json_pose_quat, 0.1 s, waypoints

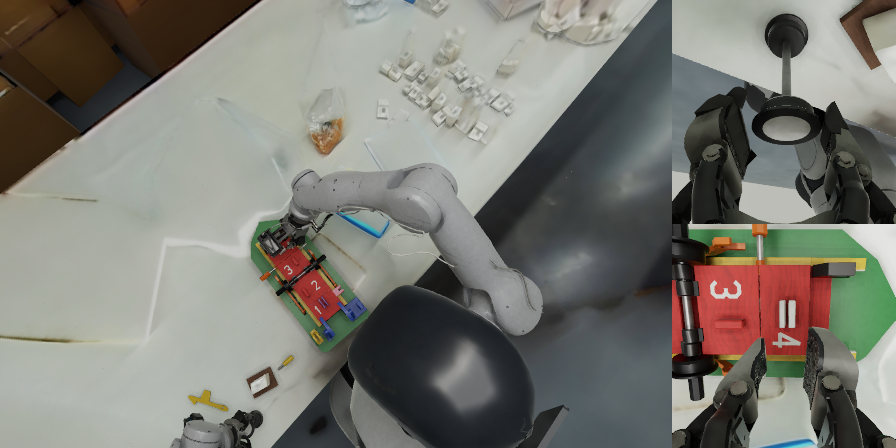R 502 -52 135, 6 50 -87, 99 -13 0, 29. L 227 379 113, -15 -8 -98, 49 -87 -1, 52. Camera 209 44 1186, 20 -22 -95, -74 -68 0
{"right": {"position": [0.502, -0.052, 0.135], "rotation": [0.172, -0.726, -0.637, -0.194], "gripper": 0.029}, "left": {"position": [0.227, 0.379, 0.113], "rotation": [0.019, 0.964, 0.251, -0.085], "gripper": 0.052}}

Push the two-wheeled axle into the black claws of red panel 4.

{"right": {"position": [0.499, -0.050, 0.141], "rotation": [0.168, -0.725, -0.638, -0.198], "gripper": 0.031}, "left": {"position": [0.227, 0.379, 0.121], "rotation": [0.023, 0.963, 0.254, -0.087], "gripper": 0.011}}
